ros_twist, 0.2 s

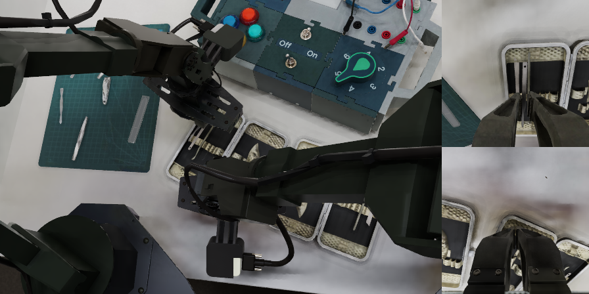R 112 106 15, 5 6 -100, 3 100 6, 0. L 242 167 55, -3 6 -100, -51 -86 -4, 4. Camera -4 -1 712, 28 19 -94, 5 -98 -18

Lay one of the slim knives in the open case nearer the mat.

right_twist: {linear: {x: 0.000, y: 0.000, z: 0.000}, angular: {x: 0.00, y: 0.00, z: 0.00}}
right_gripper: {position: 0.000}
left_twist: {linear: {x: -0.018, y: -0.027, z: -0.015}, angular: {x: 0.03, y: 0.01, z: 0.04}}
left_gripper: {position: 0.001}
